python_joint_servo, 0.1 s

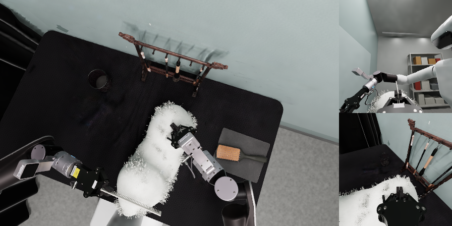R joints 63 41 -55 -84 51 37 33, 575 -49 281, 43 76 -48, 88 -48 2, 0. L joints -67 68 90 -104 -96 -32 -61, 342 63 388, -4 -93 37, -100 4 0, 4. Camera 570 -37 972, 6 2 -100, 35 -94 0
right.servo_j([1.105, 0.721, -0.965, -1.466, 0.891, 0.638, 0.582])
right.gripper.move(0.000)
left.servo_j([-1.165, 1.180, 1.579, -1.822, -1.672, -0.563, -1.056])
left.gripper.move(0.004)

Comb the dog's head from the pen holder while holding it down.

right.servo_j([1.103, 0.722, -0.973, -1.466, 0.891, 0.652, 0.584])
left.servo_j([-1.176, 1.115, 1.569, -1.721, -1.707, -0.525, -1.082])
left.gripper.move(0.000)
